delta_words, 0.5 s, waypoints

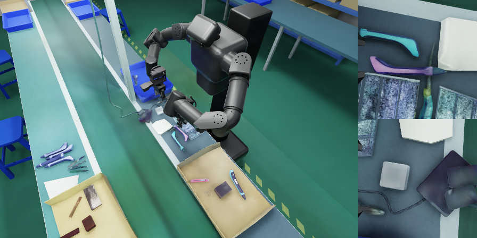R -124 982 999, 0 100 0, -59 0 81, 67. L 32 961 741, -1 100 2, 71 -1 71, 31. Camera 1125, 1 78 63, 100 -1 0

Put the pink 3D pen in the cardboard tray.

R left 1 away 1 tipaway 0 close 1 L right 2 down 2 tipnear 2 cw 1 close 1
